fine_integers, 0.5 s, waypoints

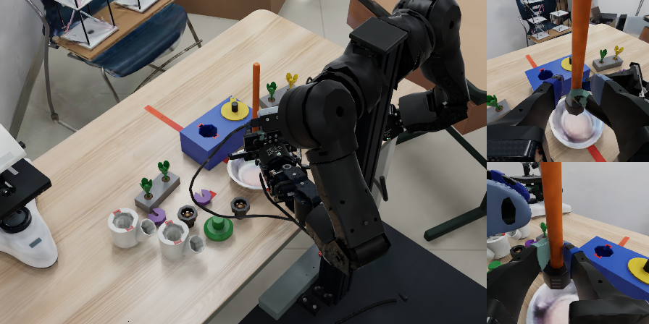R 239 9 163, 75 66 0, 66 -75 -1, 14. L 222 26 209, 82 -54 -18, -55 -84 0, 30. Camera -372 735 1126, 45 -50 -74, -74 -67 0
23865,865,16250,-18026,-6728,-17968,1390,22179,2606,20879,20747,-6199,17338,2989

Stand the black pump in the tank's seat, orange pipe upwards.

23865,865,16250,-18013,-6753,-17996,0,23792,1461,20537,20734,-6183,17306,2888
